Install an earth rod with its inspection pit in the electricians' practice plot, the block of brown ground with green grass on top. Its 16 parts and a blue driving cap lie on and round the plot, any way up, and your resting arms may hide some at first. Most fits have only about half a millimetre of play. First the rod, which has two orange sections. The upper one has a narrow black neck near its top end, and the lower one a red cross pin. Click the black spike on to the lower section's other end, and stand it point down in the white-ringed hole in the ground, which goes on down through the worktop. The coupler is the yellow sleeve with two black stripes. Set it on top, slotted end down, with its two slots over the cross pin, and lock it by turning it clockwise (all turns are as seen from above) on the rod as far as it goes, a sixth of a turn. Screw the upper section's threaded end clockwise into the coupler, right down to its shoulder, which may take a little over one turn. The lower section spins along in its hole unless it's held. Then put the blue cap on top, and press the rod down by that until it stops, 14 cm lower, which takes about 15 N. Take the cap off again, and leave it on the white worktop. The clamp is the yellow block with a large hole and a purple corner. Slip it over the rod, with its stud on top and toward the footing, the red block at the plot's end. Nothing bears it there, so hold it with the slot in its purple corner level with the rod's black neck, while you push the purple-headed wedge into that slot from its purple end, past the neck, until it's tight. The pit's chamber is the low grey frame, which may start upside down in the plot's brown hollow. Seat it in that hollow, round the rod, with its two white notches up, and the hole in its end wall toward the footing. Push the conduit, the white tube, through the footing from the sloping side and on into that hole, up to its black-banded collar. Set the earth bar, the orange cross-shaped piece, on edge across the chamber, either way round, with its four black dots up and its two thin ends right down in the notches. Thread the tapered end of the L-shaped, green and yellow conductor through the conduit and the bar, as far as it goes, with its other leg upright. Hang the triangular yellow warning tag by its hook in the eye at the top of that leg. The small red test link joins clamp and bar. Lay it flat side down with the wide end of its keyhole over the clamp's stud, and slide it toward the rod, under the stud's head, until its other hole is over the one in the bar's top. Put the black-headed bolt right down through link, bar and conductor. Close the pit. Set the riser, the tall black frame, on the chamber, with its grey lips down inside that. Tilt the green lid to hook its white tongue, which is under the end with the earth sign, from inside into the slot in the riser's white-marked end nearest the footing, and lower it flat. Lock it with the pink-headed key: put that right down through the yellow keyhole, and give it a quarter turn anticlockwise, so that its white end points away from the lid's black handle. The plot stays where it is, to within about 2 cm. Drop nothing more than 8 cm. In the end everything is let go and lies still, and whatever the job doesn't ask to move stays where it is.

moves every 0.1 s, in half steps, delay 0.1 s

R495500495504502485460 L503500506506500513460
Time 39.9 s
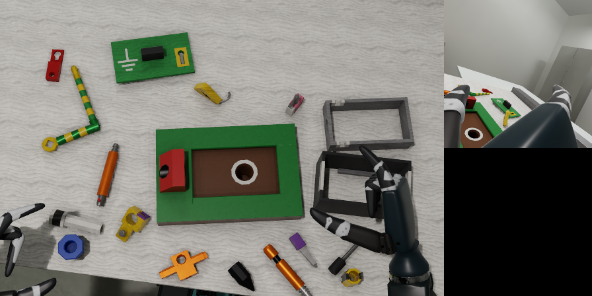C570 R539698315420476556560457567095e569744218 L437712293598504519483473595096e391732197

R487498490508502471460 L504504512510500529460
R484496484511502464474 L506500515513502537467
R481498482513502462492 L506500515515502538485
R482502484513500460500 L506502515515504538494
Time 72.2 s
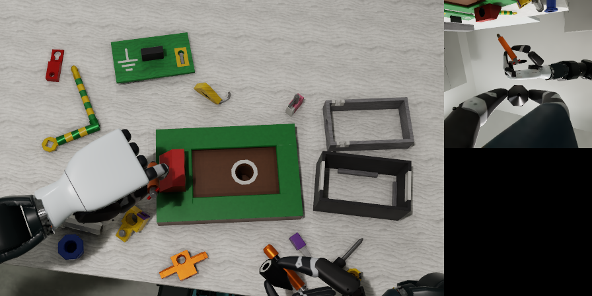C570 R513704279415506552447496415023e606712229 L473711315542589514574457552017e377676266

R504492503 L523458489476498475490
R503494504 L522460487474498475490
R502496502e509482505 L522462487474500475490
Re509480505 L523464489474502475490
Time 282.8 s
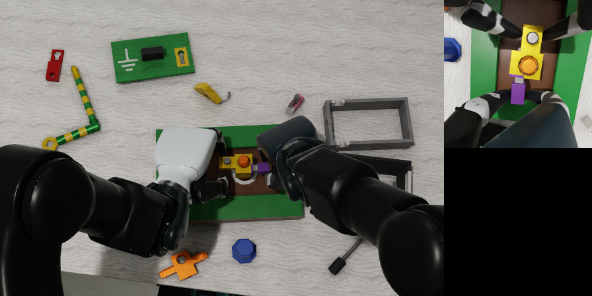C570 R513734328485599492483505598015e549639277 L498732328549587500499501600019e452640290

R416486479498482518491 L524492495501504494490
R416486479498482518491 L523492493501504494490
R416486479498482518491 L523492493499504494490
R416486479498482518491 L523492493499504494490
R414484479499484520491 L524492495501504494490
R414484477497484525491 L523492493501504494490
R412484478498484527491 L523492493501504494490
R412484478496486531491 L523492493503502494490
R410482478496486531491 L524492495503502494490
R410482478496486531491 L524492495503502494490
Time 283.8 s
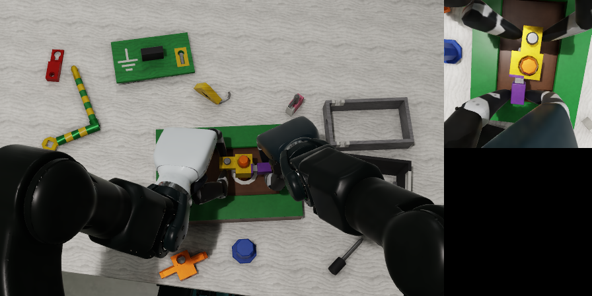C570 R513734328481598492483505598015e551640277 L498732328549587501499500600019e452640290

R410482478496488531491 L523492493503502494490
R408482478496488531491 L523494493503502494490
R408482478498486527491 L524492495503502494490
R408482478497486525491 L524492495503502494490
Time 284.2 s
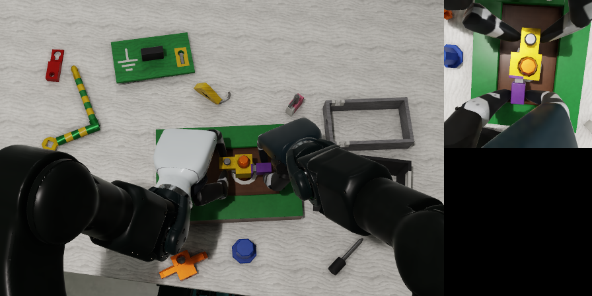C570 R513734328476597491485505599015e553641277 L498732328549587502498498600019e453640290

R410482478497486523491 L523494493501504494490
R410482480499484522491 L523494493501504494490
R410482480499484520491 L523494493501504494490
R412482480499484520491 L524492495501504494490
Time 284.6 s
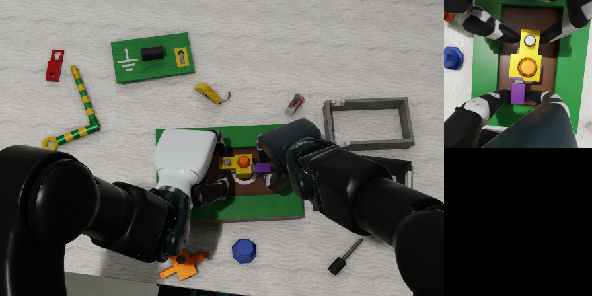C570 R512734328475596491485505599015e553641277 L498732328549587503498498600019e453640290

R412482480499484520491 L524492495501504496490
R412482480499484520491 L523492493501504496490
R412482480499484520491 L523494493501504494490
R412482480499484520491 L523494493501504494490
R412482480499484520491 L524492495501504494490
R431484483500488516491 L512496496499504496490
R448488487500490514491 L504498497498502498490
R458490489499490510491 L500498500
R456490490499490510491 L500498500500500500490
